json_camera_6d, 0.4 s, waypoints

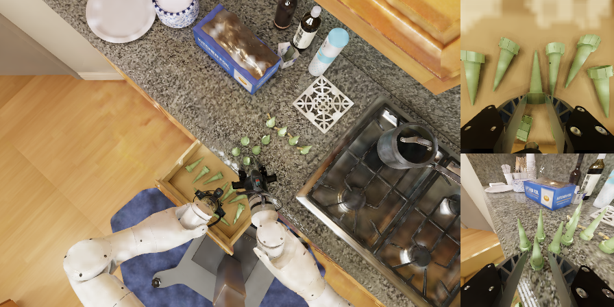R 64 32 904, -17 -73 67, 98 -19 4, 39. L -67 196 1118, 17 -4 98, 76 64 -11, 30. Camera 952, 0 -14 -99
{"right": {"position": [0.064, 0.032, 0.904], "rotation": [-0.096, -0.660, -0.745, 0.981, -0.189, 0.041], "gripper": 0.039}, "left": {"position": [-0.067, 0.196, 1.118], "rotation": [0.623, -0.769, -0.145, 0.763, 0.638, -0.106], "gripper": 0.030}}

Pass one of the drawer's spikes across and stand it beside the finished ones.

{"right": {"position": [0.080, 0.091, 0.869], "rotation": [0.242, -0.717, -0.654, 0.901, -0.083, 0.425], "gripper": 0.039}, "left": {"position": [-0.038, 0.187, 1.042], "rotation": [0.751, -0.599, -0.279, 0.524, 0.797, -0.300], "gripper": 0.000}}
